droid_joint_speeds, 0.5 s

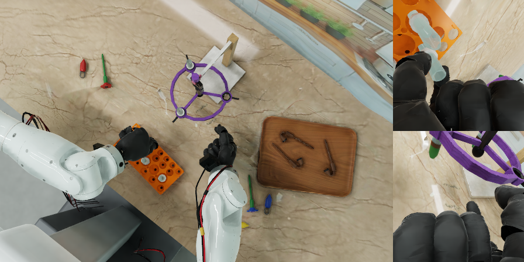R joints -77 -58 58 -95 87 37 -37, 499 -95 99, 70 71 0, 1 0 100, 30, tips -30 -114 188, -11 -157 200, -24 -119 109, -11 -114 98, 0 -120 88. L joints 56 -49 -8 -125 87 30 -63, 328 55 93, 1 18 -98, 98 -20 -3, 13, tips -34 141 198, -28 154 190, -32 128 106, -16 126 95, -5 130 83. Camera 352 -123 1292, 9 6 -99, 61 -79 0

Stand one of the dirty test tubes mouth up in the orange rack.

[0.00, 0.00, 0.00, 0.00, 0.00, 0.00, 0.00, 0.66, 0.000, 0.000, 0.000, 0.000, 0.000, 0.000, 0.000, 0.000, 0.000, 0.000, 0.000, 0.000, 0.000, 0.000, 0.000, 0.00, 0.00, -0.01, 0.00, -0.02, 0.00, 0.00, 0.70, -0.011, -0.012, 0.004, -0.008, 0.013, 0.007, 0.000, 0.000, 0.000, 0.000, 0.000, 0.000, 0.000, 0.000, 0.000]
